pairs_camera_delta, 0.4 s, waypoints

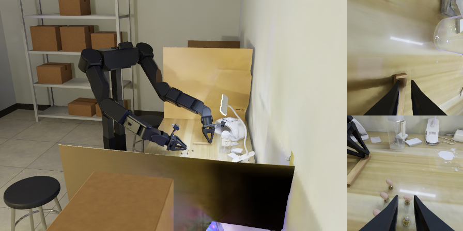R 58 172 1733, 92 38 12, -1 33 -95, 23. L 212 147 1853, 14 98 -16, 1 -16 -99, 17. Camera 797, 0 -94 -34

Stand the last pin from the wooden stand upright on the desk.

R: position x=-29 y=-35 z=+3 rotation rx=+0.4 ry=+2.9 rz=+0.5 grip=+1 | L: position x=-1 y=+1 z=+2 rotation rx=+0.3 ry=-0.3 rz=+0.4 grip=-1
